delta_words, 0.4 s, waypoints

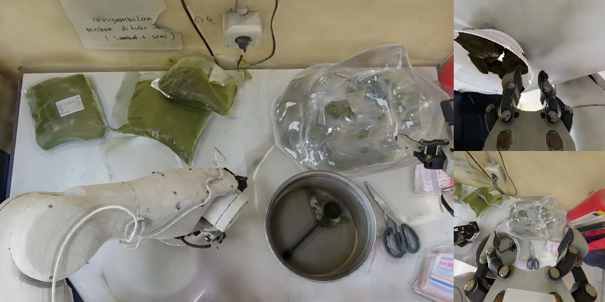R 346 725 241, -26 59 77, 95 1 31, 120. L -53 1031 86, -13 98 -15, 79 1 -61, 29. Camera 1090, 0 97 26, 100 0 0

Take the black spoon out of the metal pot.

L right 26 up 62 away 3 tipaway 3 cw 1 tipright 3 open 11
